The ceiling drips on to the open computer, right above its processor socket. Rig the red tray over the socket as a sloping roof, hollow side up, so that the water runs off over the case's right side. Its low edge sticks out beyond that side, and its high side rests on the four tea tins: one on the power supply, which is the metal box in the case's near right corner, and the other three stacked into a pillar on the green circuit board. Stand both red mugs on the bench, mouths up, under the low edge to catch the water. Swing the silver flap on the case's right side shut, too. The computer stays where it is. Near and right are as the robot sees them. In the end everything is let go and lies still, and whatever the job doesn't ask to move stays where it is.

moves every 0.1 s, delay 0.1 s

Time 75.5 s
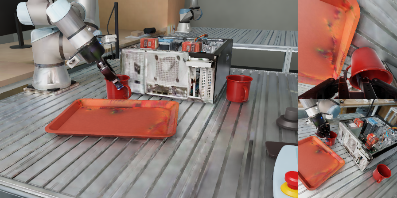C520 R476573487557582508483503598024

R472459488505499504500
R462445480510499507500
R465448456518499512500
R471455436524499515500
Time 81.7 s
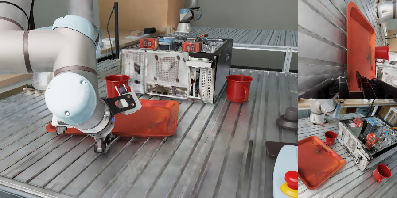C520 R476584421507559581506419559024

hold
hold
R500500500500500500476
R500500500500500500476
R500500500500500500476
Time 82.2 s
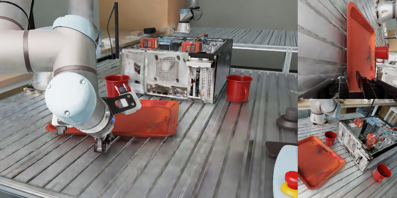C520 R476584421507559581506419558021

hold
R500500500500500500483
R500500500500500500492
R499497497502500500492
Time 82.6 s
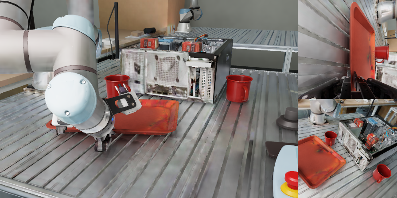C520 R476584421507559581506419558009

R499494495504500500492
R499490493506500499492
R499489492508500499492
R498485490509500499492
